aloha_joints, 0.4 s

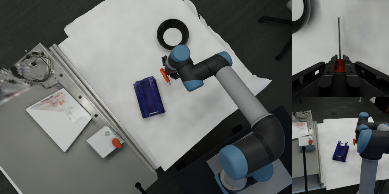R joints -186 -68 94 -117 -83 85, 624 103 106, 1 12 -99, -100 1 -1, 13. Camera 424 363 1556, 10 -7 -99, -53 -85 0
[-3.241, -1.187, 1.648, -2.034, -1.446, 1.478, 0.16]

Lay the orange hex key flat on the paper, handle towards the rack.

[-3.188, -1.109, 1.692, -2.170, -1.826, 1.504, 0.00]
